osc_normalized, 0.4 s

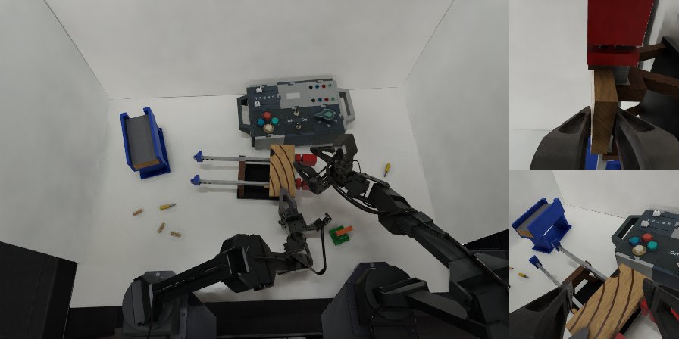R 331 -110 254, 63 68 -38, 64 -73 -23, 66. L 289 -56 108, 98 19 0, 0 1 -100, 16. Camera -20 32 1017, 39 -1 -92, -4 -100 -1

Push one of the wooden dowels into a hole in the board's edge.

[0.052, -0.257, -0.040, -0.088, -0.234, 0.193, -1.00, 0.000, 0.000, 0.000, 0.000, 0.000, 0.000, 1.00]
